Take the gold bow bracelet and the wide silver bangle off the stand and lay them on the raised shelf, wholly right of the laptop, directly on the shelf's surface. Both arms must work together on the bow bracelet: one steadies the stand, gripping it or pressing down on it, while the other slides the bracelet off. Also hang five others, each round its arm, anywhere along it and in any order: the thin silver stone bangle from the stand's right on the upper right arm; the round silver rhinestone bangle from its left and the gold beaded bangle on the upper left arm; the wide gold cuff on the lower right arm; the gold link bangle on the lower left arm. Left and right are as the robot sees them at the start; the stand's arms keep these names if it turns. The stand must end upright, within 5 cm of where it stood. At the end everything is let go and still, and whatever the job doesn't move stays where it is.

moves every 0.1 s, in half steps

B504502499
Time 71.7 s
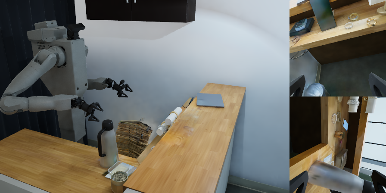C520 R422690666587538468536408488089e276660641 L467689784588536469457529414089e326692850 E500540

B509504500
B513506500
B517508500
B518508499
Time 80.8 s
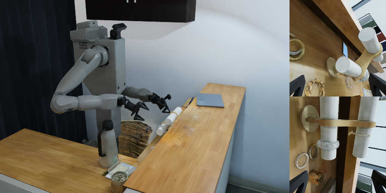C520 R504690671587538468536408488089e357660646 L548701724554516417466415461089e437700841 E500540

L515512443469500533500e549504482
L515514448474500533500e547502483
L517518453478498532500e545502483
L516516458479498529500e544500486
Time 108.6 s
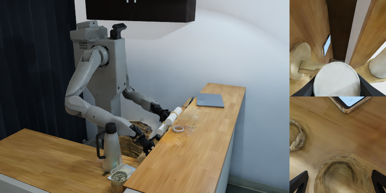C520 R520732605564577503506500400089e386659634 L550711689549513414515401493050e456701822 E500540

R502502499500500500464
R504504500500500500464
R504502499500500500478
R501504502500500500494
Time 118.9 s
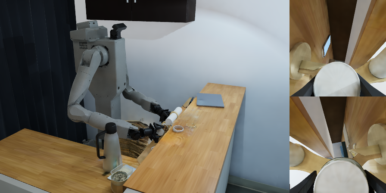C520 R533711653590512543483598508069e382682660 L550711690549513414515401493050e456701822 E500540

R501504497500500500512
R499506498
R500506500
R499506503
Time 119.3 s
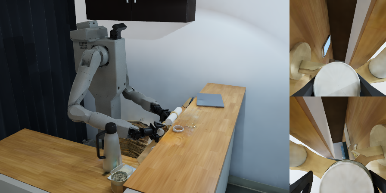C520 R534710652590511543484598508075e383682660 L550711690549513414515401493050e456701822 E500540

R498508501
R498508501
R498506501
hold
R488502479
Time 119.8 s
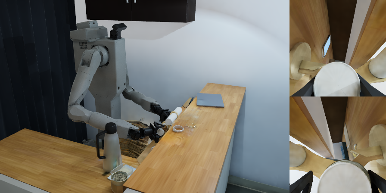C520 R533710652589511543484598508075e382682659 L550711690549513414515401493050e456701822 E500540

R477502455
R467496433487504499500
R457492420475508496500
R454496440458510496500
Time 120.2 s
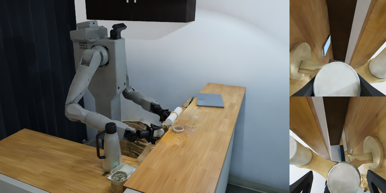C520 R527709640591514539486599496075e378679656 L550711690549513414515401493050e456701822 E500540

R457502465447512494500
R461508487443508496500
R466516494442506500500e451466482
R471520496441506503500
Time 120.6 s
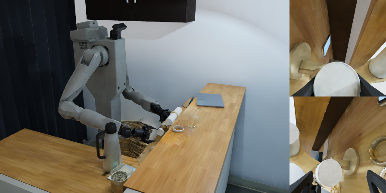C520 R521711635594525524487589457075e369673653 L550711690549513414515401493050e456701822 E500540

R473518497441504503500
R477522500442502505500
R479530506443500508500
R483532506444498510500
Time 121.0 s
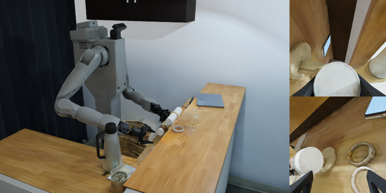C520 R517716635592537510483563424075e363668650 L550711690549513414515401493050e456701822 E500540

R487530505442496511500
R491528503443496513500
R493528505446494516500
R498524505454492515500
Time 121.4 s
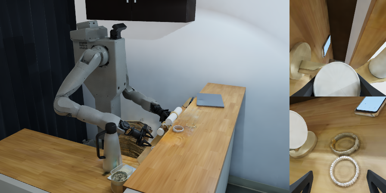C520 R513725636587549496481526405075e363664647 L550711690549513414515401493050e456701822 E500540

R504514500460492513500
R507508497467494510500
R508506499476494509500e513502495
R505504502483494506500
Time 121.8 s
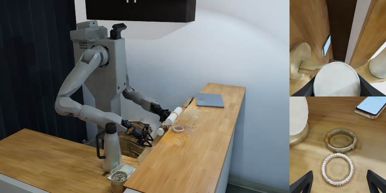C520 R514728636584554488484503401075e365663644 L550711690549513414515401493050e456701822 E500540

R503502503489498504500
R501500504
R503498503
R503496501
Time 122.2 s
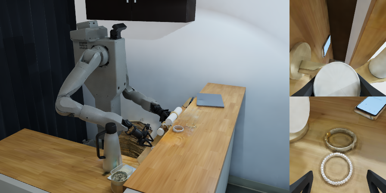C520 R514728636583555487484500401075e366663644 L550711690549513414515401493050e456701822 E500540

hold
hold
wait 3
R513516501500500500508
R525530504500500500508
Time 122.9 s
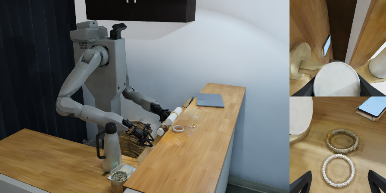C520 R516729637583554487485499401080e367664645 L550711690549513414515401493050e456701822 E500540

R530530500502500499505
R522518501
R516514496
R513516495
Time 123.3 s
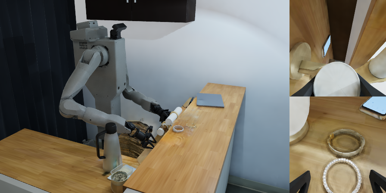C520 R520733637583554487485500401083e371669647 L550711690549513414515401493050e456701822 E500540

R510518492
R510516498
R509514501
R510514498
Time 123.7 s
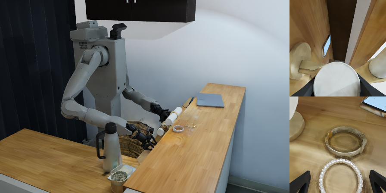C520 R521736637583555487485500401083e373670648 L550711690549513414515401493050e456701822 E500540

R510514498
R507510497
R504504499
hold
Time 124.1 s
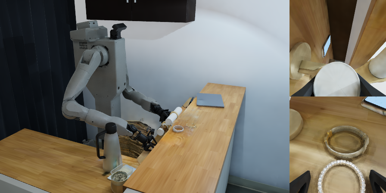C520 R522738637583555487485500401083e375672649 L550711690549513414515401493050e456701822 E500540

hold
hold
R500504500500500500472
R500504500500500500472
R500504500500500500485
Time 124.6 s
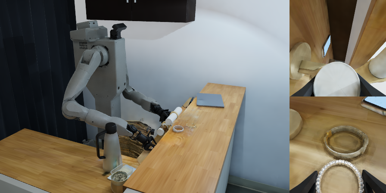C520 R522738636583555487485500401061e375672649 L550711690549513414515401493050e456701822 E500540

R500502500500500500494
R500502500500500500494
R500502500500500500494
R488484502500500500506
R477468502502502499500
R477438500517508494500
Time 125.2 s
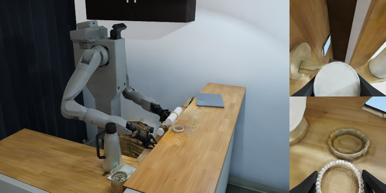C520 R521734638584554488484504401061e372670648 L550711690549513414515401493050e456701822 E500540

R477418485530514489500
R491410482544518486500
R501416487552518485500
R514424491554518484500
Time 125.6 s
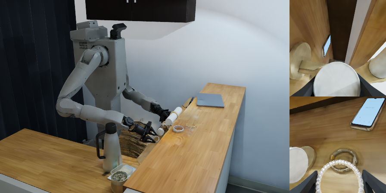C520 R521715631588547492473536411061e367668648 L550711690549513414515401493050e456701822 E500540

R520428497556516484500
R526430497558514485500
R530430495559514487500e525550544
R537430495558514489500e541554547
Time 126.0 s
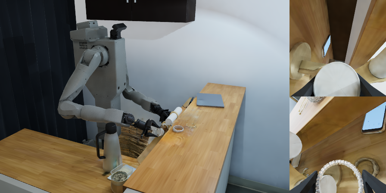C520 R525701630592540500469571437062e370675654 L550711690549513414515401493050e456701822 E500540

R545426494559514487500
R549434499555510488500
R547442495550508490500
R545454500540506492500
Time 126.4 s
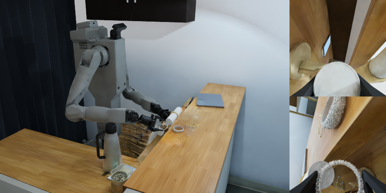C520 R534689630594533507471591471062e380683661 L550711690549513414515401493050e456701822 E500540

R544460503531504493500
R535476508522502496500
R529484509514502497500
R515490505506502498500e522516519
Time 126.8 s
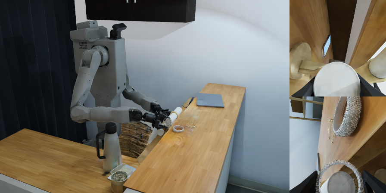C520 R541685631595529509473595484062e388686663 L550711690549513414515401493050e456701822 E500540

R506498504e513512517
R501500504
hold
hold
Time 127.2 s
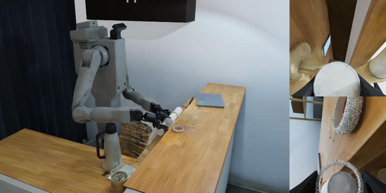C520 R542685632595528509473595485062e390687666 L550711690549513414515401493050e456701822 E500540

hold
hold
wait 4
R498502505
R498504511
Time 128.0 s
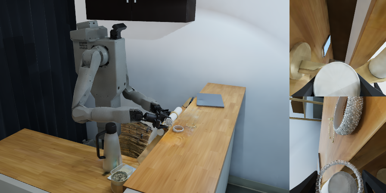C520 R541685632595529509473595485062e390687665 L550711690549513414515401493050e456701822 E500540

R499506515
R499506513
R502504512e508514521
R506504515e512516526
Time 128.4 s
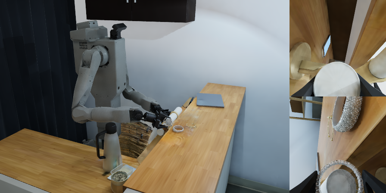C520 R541686633595529508472595484062e389688667 L550711690549513414515401493050e456701822 E500540

R510502520
R507500519
R504506511504498499500
R505510509505498496500
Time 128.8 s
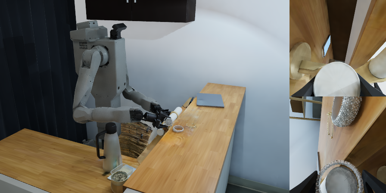C520 R542686635595528509473595485062e390690670 L550711690549513414515401493050e456701822 E500540

R505514509507500495500e508512522
R503518509507500497500e510516526
R504514511507500497500
R505508509513500495500
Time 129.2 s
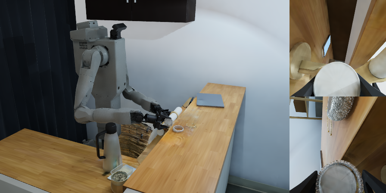C520 R543688637596525511476597490062e392692674 L550711690549513414515401493050e456701822 E500540

R505508513521500492500
R507508512524500489500
R509508518520500490500e523524549
R507506519517500494500e525524550
